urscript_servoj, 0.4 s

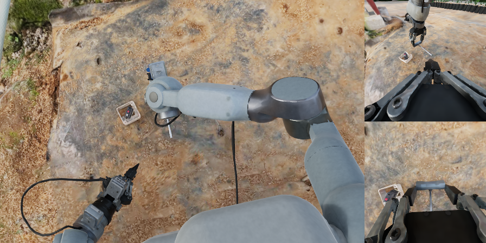R joints -11 85 -69 55 122 -15 51, 496 36 45, 26 0 -97, 0 -100 0, 66. L joints 102 -57 -24 -99 -9 -11 26, 278 150 159, 62 -62 -48, -71 -71 0, 0. Camera 105 58 1447, 21 -5 -98, -22 -98 0
servoj([-0.1916, 1.4880, -1.2074, 0.9601, 2.1293, -0.2683, 0.8967]) # right
rq_move(88) # right
servoj([1.7884, -1.0002, -0.4148, -1.7290, -0.1630, -0.1885, 0.4493]) # left
rq_move(255) # left

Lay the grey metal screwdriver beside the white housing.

servoj([-0.2266, 1.5454, -1.2255, 0.8342, 2.1062, -0.2768, 0.8241]) # right
rq_move(122) # right
